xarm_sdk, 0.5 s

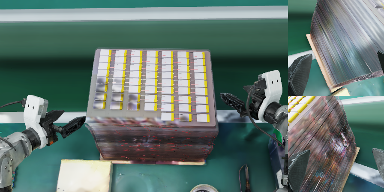R 434 -199 214, 72 59 -37, 46 -80 -38, 82. L 364 214 213, 70 -60 -39, -45 -79 40, 82. Camera 0 1 925, 51 4 -86, 2 -100 -3
right.set_servo_cartesian([434.0, -199.3, 213.8, -134.1, -57.7, -11.5])
right.set_gripper_position(845)
left.set_servo_cartesian([364.3, 213.9, 213.3, 134.3, -55.7, 10.4])
left.set_gripper_position(843)

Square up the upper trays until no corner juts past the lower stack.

right.set_servo_cartesian([434.3, -199.2, 214.0, -134.2, -57.6, -11.5])
right.set_gripper_position(850)
left.set_servo_cartesian([366.7, 217.3, 221.6, 133.9, -57.3, 11.4])
left.set_gripper_position(850)
